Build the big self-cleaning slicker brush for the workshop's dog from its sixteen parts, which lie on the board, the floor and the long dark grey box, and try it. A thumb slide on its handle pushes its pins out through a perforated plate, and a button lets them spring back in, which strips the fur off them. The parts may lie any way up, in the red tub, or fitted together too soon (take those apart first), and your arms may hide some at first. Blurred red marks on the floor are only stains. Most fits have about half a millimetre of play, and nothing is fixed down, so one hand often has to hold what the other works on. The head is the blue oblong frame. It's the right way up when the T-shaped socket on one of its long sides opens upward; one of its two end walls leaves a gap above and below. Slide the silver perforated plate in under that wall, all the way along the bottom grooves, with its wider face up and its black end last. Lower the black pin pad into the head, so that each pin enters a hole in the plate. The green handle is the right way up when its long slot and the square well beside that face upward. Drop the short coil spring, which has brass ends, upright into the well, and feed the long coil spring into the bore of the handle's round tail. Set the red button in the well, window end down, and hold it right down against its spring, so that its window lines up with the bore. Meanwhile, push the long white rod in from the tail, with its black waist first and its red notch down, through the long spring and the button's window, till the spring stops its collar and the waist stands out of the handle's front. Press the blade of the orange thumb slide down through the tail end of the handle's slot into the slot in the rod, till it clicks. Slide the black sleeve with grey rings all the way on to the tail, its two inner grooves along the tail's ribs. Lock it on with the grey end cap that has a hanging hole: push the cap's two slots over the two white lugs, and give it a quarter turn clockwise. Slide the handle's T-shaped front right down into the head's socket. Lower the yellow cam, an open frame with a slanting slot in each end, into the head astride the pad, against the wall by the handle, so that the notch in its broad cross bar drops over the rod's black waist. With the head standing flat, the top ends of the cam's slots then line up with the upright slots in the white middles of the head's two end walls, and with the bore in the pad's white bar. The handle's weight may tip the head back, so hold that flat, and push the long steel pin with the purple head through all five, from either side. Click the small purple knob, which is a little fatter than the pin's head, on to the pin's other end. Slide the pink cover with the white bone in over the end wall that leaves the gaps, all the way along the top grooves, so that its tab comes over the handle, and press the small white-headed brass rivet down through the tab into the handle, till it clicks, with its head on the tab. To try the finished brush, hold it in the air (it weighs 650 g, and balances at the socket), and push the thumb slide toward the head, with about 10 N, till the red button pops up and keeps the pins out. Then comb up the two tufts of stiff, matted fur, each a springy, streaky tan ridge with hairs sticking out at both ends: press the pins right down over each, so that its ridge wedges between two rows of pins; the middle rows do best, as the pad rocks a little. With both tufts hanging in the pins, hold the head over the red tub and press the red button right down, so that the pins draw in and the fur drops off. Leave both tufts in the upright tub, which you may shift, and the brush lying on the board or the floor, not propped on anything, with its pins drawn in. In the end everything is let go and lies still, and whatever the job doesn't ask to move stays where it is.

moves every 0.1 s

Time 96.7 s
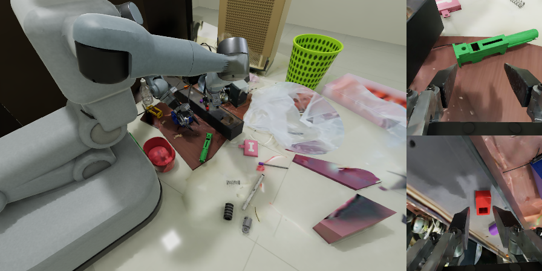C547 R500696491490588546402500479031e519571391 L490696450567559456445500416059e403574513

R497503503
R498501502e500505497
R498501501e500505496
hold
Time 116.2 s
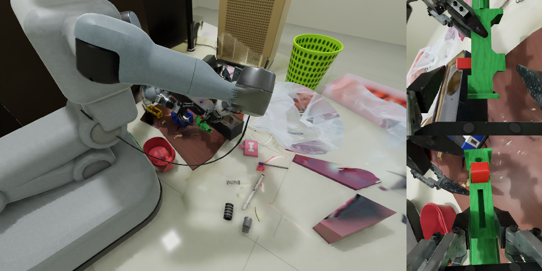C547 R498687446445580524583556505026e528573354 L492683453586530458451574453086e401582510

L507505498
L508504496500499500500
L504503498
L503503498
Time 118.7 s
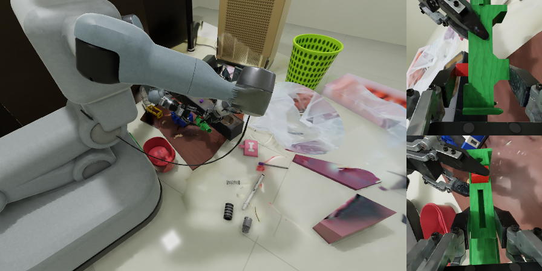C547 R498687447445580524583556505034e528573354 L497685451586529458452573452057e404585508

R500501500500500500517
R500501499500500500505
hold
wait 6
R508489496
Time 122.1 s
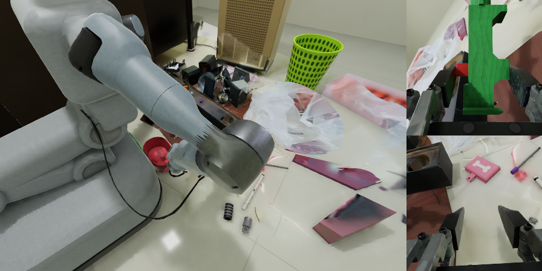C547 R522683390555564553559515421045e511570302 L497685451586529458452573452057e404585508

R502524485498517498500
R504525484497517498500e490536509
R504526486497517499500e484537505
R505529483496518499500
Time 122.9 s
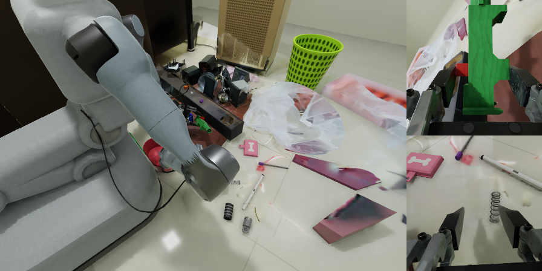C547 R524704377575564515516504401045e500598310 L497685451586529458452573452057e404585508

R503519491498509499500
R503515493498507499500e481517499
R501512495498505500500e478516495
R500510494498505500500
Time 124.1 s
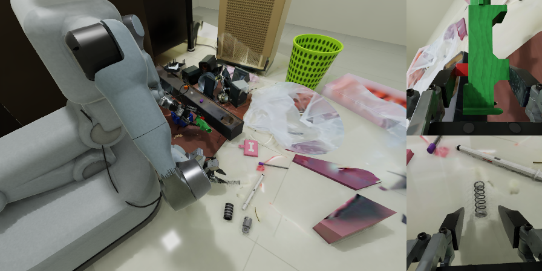C547 R525713372578563500500500400045e484610310 L497685451586529458452573452057e404585508

hold
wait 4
R503508500500500500494
R505515499500500500494
R506514498e482509499
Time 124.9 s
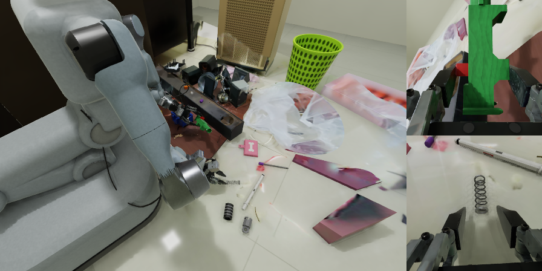C547 R526717373577563501501500400041e483611311 L497685451586529458452573452057e404585508

R508510499e479508496
R506509496
R507506496
R505504499
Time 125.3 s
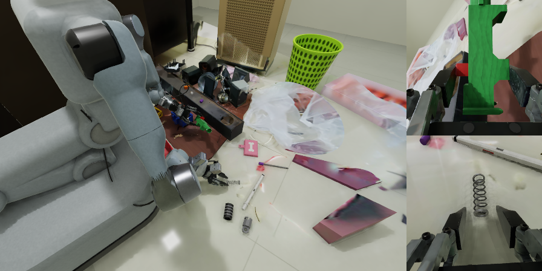C547 R528720372577563500500499400040e478613310 L497685451586529458452573452057e404585508

R505503500e486505497
R506503501e483505497
R505505496
R505504498
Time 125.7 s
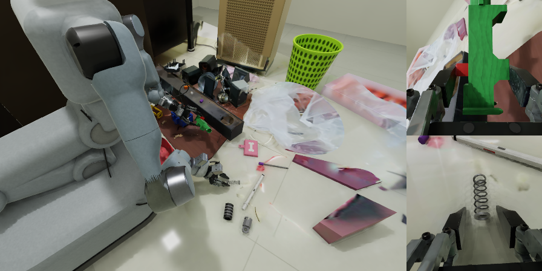C547 R530722372577563500500499400040e474615310 L497685451586529458452573452057e404585508

R504502500
R502500501e495502499
R502499501e495501499
hold
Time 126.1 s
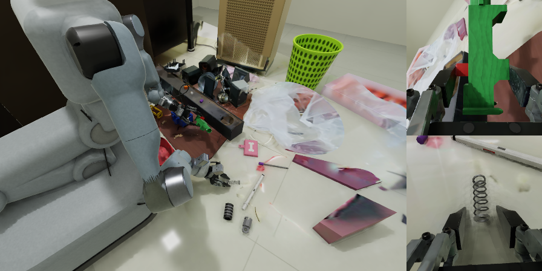C547 R531722372577563500500499400040e473615310 L497685451586529458452573452057e404585508

hold
R500500500500500500460
R500500500500500500460
R500500500500500500473
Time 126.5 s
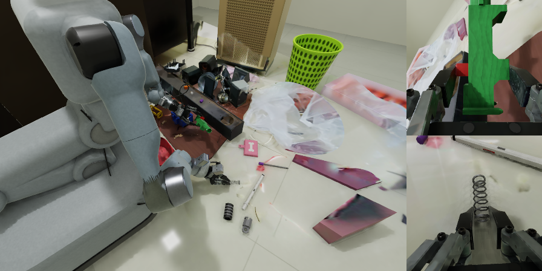C547 R531722372577563500500499400020e473615310 L497685451586529458452573452057e404585508

R500500500500500500481
R500500500500500500481
R500500500500500500481
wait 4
R500490500
R500481500
R502470500500497502490
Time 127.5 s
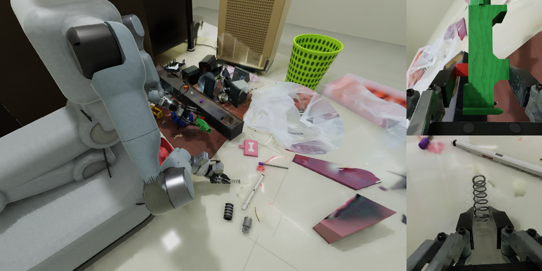C547 R531719372577563499500499400020e474614308 L497685451586529458452573452057e404585508

R501465499500494503490e506476471
R502467499501495503490e503478474
R498474498501493505490 L492496489496499499490
R500476498500490506490 L483491477491497498490
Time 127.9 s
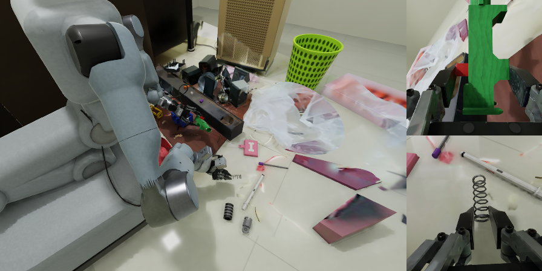C547 R531706371572569507511499401020e478603297 L495684449587527459454572449057e402586508

R501477496499489506490 L478492471489497499490
R500478499500489506490 L478491471490498498490
R499479499500489506490 L479489472490498497490
R498480499500490506490 L479491473490497498490
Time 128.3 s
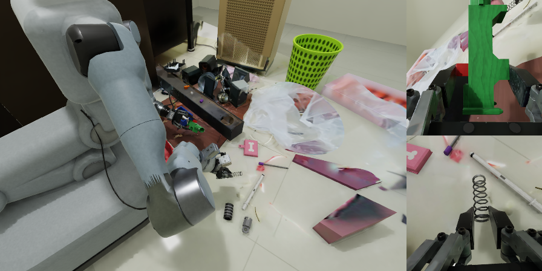C547 R532699370564575516525499403020e485590290 L487680440589519458457567439057e399590506

R497476500499487507490 L488495484494498500490
R496473501499485509490 L497498494
R496471501499484509490 L502498501
R495471503499484509490 L502499501
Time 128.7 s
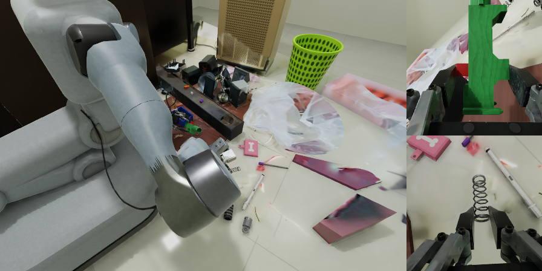C547 R531690370549583527544502410020e494570285 L484679436590517459458563435057e397592506

R494472503499484509490 L502499501
R495472505500484508490
R495473505499484508490
R494473505499484508490
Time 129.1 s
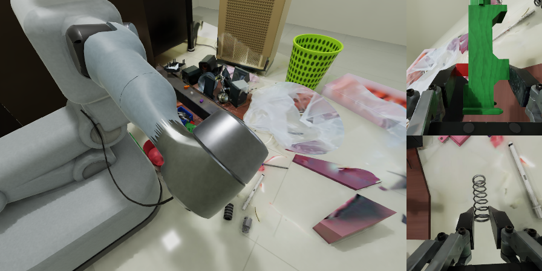C547 R527680372527590536566510425020e499548285 L484679436590517459458563435057e397592506

R494473507499485508490
R493475507499485508490
R493475509499484508490
R494476508499484508490
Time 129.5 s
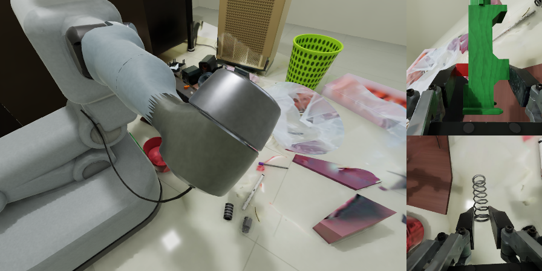C547 R522671376504593538580520443020e500538286 L484679436590517459458563435057e397592506

R495476509499485508490
R494477509499485508490
R493477512500485508490
R492478514500485508490
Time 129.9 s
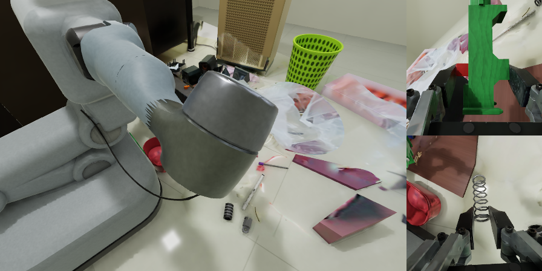C547 R516662380483592534587530462020e501537287 L484679436590517459458563435057e397592506

R491479515500485508490
R488481514498485509490
R479481516497481512490e549449561
R471480524498478514490e553446576
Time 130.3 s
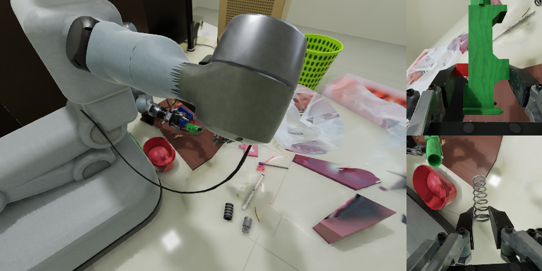C547 R513656384469590530589539475020e508530295 L484679436590517459458563435057e397592506

R475487523498480510490e540463570
R483493513498487507490
R488494510499491505490
R493496509499494503490e510482537
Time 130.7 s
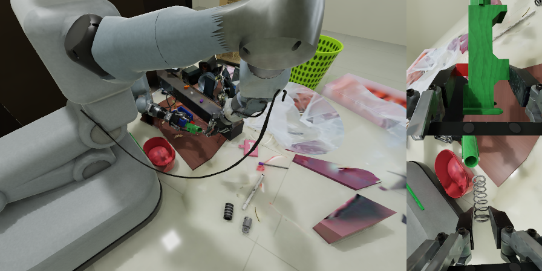C547 R504651393451585519586550495020e520519318 L484679436590517459458563435057e397592506

R495500508500497502490e509481537
R497504504
R497505504499499500490
R496504506e505492525
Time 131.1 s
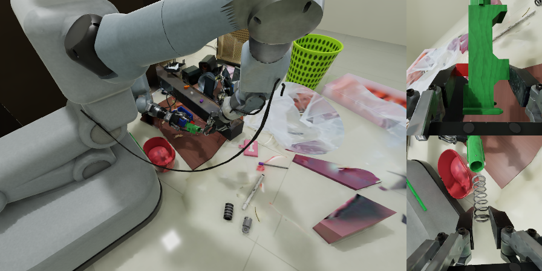C547 R502652395450585518586551496020e523515327 L484679436590517459458563435057e397592506

R497503507500498500490e504489528
R498504503
R498504504
R498502503
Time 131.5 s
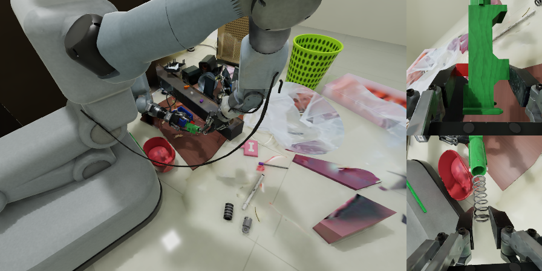C547 R501653398450585517586552497020e524513335 L484679436590517459458563435057e397592506

Re501496510
Re500495510
hold
hold
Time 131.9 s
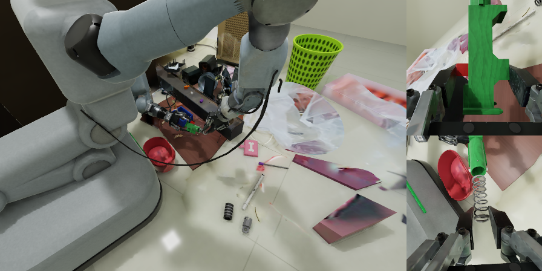C547 R501653398450585517586551497020e524512337 L484679436590517459458563435057e397592506

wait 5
R500501503
R499503505
R499504506
R500503504e502498515
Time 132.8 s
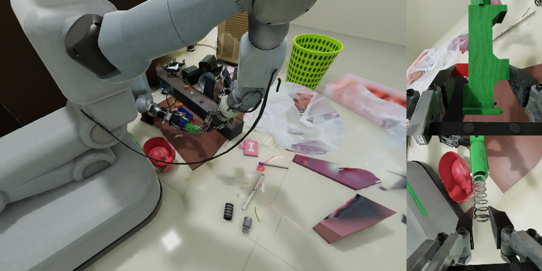C547 R500654400449585517586552498020e525512339 L484679436590517459458563435057e397592506

R501502502e501497513
R502502498
R502501500
hold
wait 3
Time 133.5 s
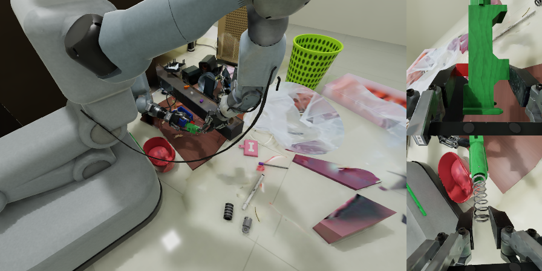C547 R500654400450585517586551498020e525511341 L484679436590517459458563435057e397592506

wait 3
R500501501
R499502502
R499503503
R498503504
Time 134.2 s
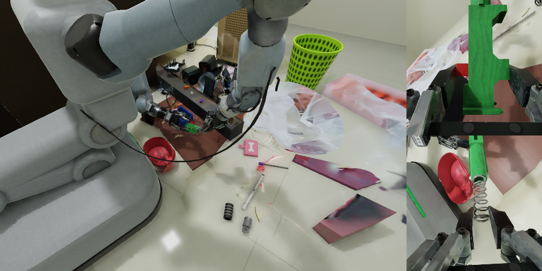C547 R500655401450585517586551497020e525512343 L484679436590517459458563435057e397592506

R498503504e501500511
R498503504e501499511
R497503503 L500499498
R497503503 L500499497
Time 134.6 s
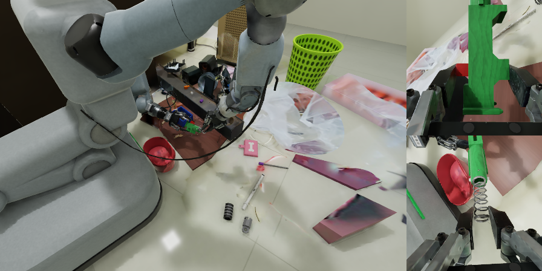C547 R500656402450585517586551497020e525512346 L484679437590517459458563435057e397592506

R498502503 L500498497
R498501502 L500498498
L501498498
L501498498
L501498498
L501498498
L501498498
L501498498
L500498498
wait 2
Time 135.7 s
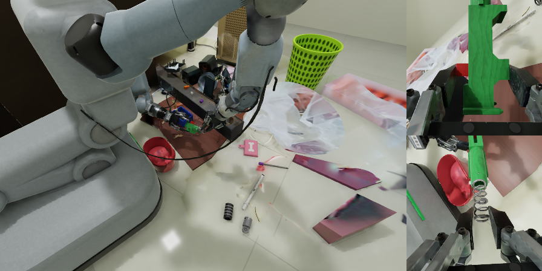C547 R499657403450585517586551498020e526512346 L484679436590517459458563435057e397592506

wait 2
R499503503
R497506507
R497507509
R497506507
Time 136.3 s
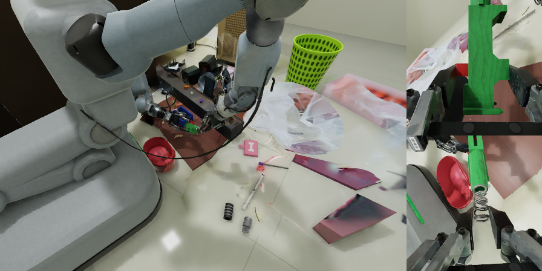C547 R498659405450585517586551497020e526514349 L484679437590517459458563435057e397591506

R497505507 L501499499
R497504507 L502498497
R497504507 L502497497
R496504508 L502496495
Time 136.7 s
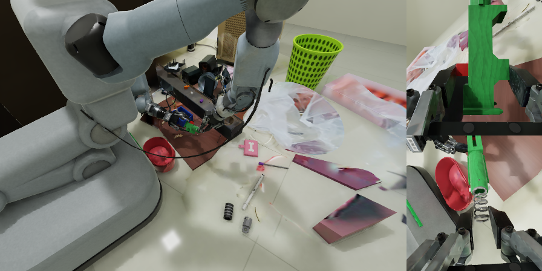C547 R497661407450585516586551497020e527515351 L483681438590518460458564435057e396591506

R496503507 L503495494
R497501505 L504494493
R499499504 L504493492498501498490
R499499504 L504493492498501498490
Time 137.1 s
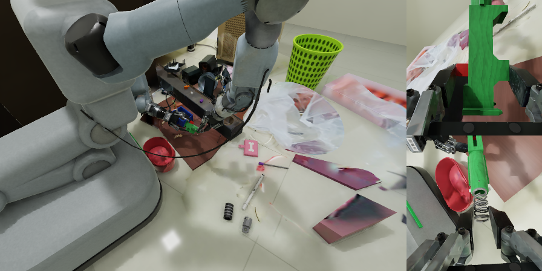C547 R497661408450585516586551497020e527516352 L483681438590518460458564435057e396591506

R500499504 L504494492
R500499504 L504494492
R500499504 L504493492
R500499503 L504493491
R500499503 L504494491
R500499503 L504494492
R500499503 L504493492
R500499503 L504493492
R500499503 L504494492
R500499503 L504494492
R500499503501500501521 L504493492
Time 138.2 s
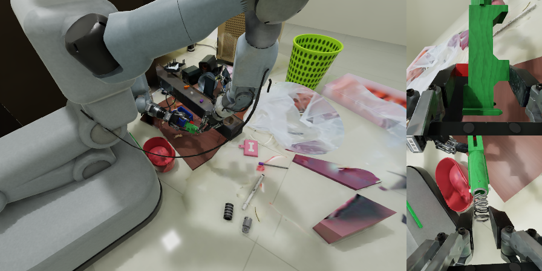C547 R497661408450585516586551497020e527516352 L483681438590518461459564435057e396592506

R500499503501500501521 L504493492
R500500503501500500517 L503496493
R502501499499500499505 L498505505
R502501498 L497506506
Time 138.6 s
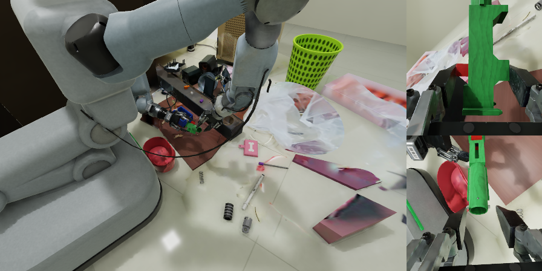C547 R496661410449584518585552498039e527516352 L485677434590515458459563434057e397592505

R502500498 L497506506
R502500498 L497506506
R502500498 L497506506
R502501497 L498505504
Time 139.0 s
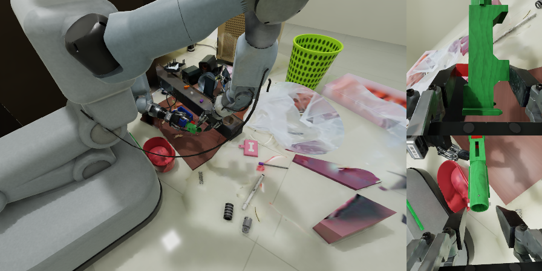C547 R496661410449584517585552498039e527516352 L485678435590515459459563434057e397592505

R502501497 L498503502
R502500498 L499502501
R502500498 L499502501
R502500498 L499502501
R502500498 L499502501
R502500498
hold
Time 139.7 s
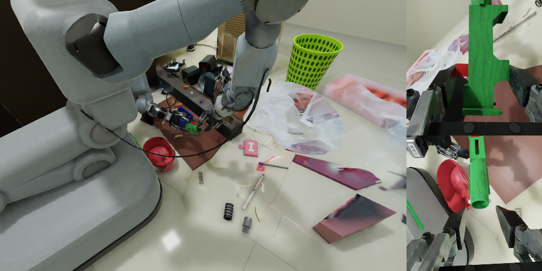C547 R496661409449585517586552498039e527516352 L484679436590516459459563435057e397592505

hold
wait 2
R509487496
R518474493501500499500
R522483484506502496506
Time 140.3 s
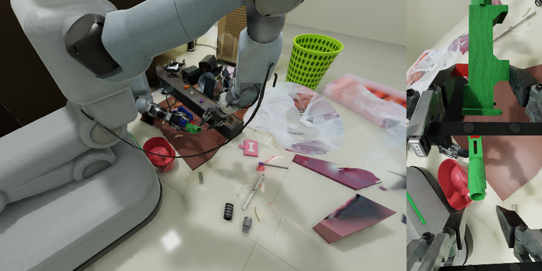C547 R502655407451585518586550499040e525512347 L484679436590516459459563435057e397592505

R519498474509502494506
R514504468508503494500
R514505471509503493500
R514508471510503493500
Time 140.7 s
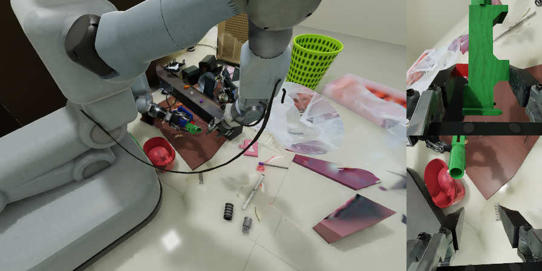C547 R509656395461586531591541503045e521512328 L484679436590516459459563435057e397592505

R511508472508503494500
R511511473509503493500e485511456
R511514474510503491500e483514455
R507513478508504493500
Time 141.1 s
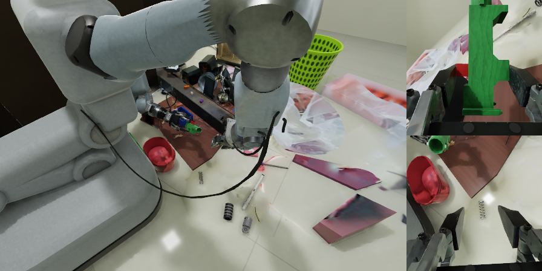C547 R514660384471586542595530504045e516516312 L484679436590516459459563435057e397592505

R505514479508503493500
R507519476509503491500
R505519477507503493500
R503522480506503493500
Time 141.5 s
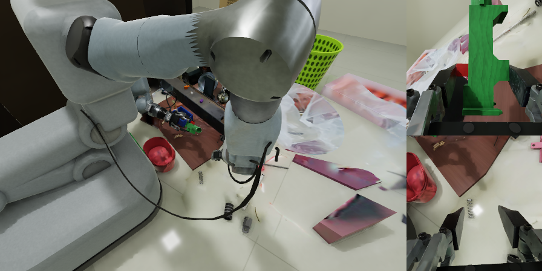C547 R517667375484582555598517504045e512523302 L484679436590516459459563435057e397592505

R503527482507502492500
R498530479507503494500
R496532483507502494500
R493534487506501495500
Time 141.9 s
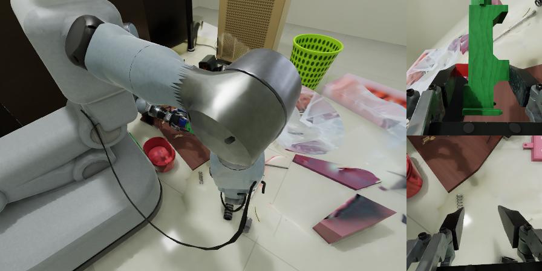C547 R515679368492577563600507504045e505538291 L484679436590516459459563435057e397592505

R493534491506502495500
R493533496506501496500
R491533499506500498500
R494531503506500497500
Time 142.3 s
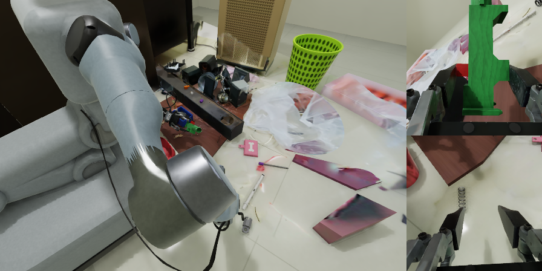C547 R510691366494572569600503506045e489558279 L484679436590516459459563435057e397592505

R492530506505500498500
R487530509505499499500
R488526510505499499500
R493517506
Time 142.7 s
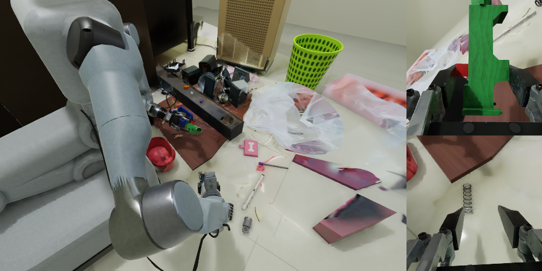C547 R504704370494567574600500508045e477577278 L484679436590516459459563435057e397592505

R494513505502499500500
R493512506502498500500
R492513506502499500500
R495510505
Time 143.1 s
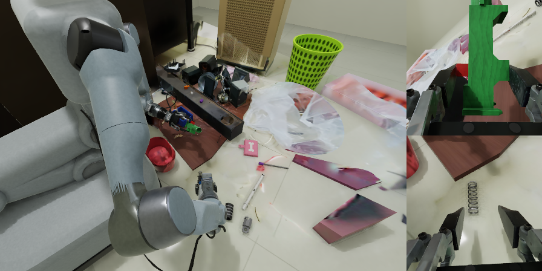C547 R501709372493565575600500510045e474583280 L484679436590516459459563435057e397592505

R496508504502500500500
R496506503
R496506502501499500500
R497505503
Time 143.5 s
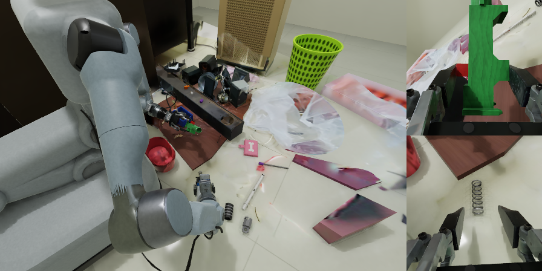C547 R499711373492564576599500511045e472587281 L484679436590516459459563435057e397592505

R498505503e492510503
R496505503501500500500e491510503
R499503501
hold
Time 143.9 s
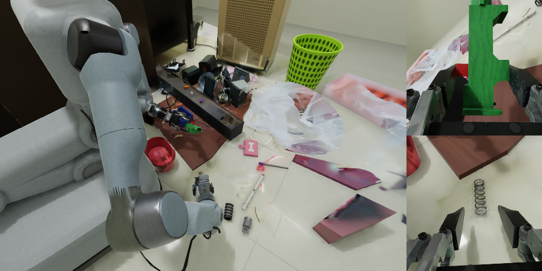C547 R498713374492564577599500511045e470590282 L484679436590516459459563435057e397592505

hold
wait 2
R500508503501500500495
R499514506501500500495
R498515505
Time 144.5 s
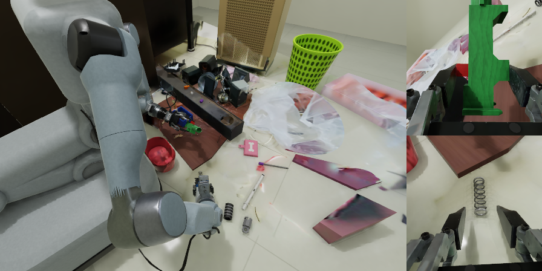C547 R498716376492563577599500511041e469593284 L484679436590516459459563435057e397592505

R499511505
R500509505
R499507506
R499505504
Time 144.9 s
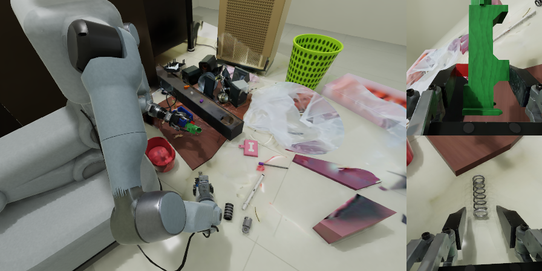C547 R498719378492563578599500511040e468596286 L484679436590516459459563435057e397592505

R499505504
R499505504
R499505505
R499505504e493506503
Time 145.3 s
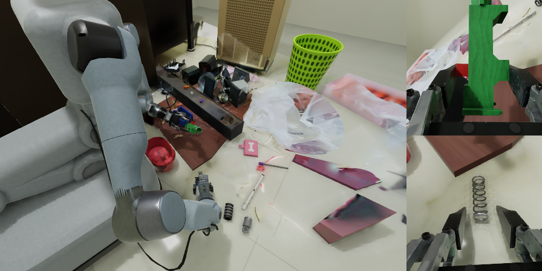C547 R497721380492563578599500511040e467598288 L484679436590516459459563435057e397592505

R499503502e493504501
hold
R499501498
R498502498
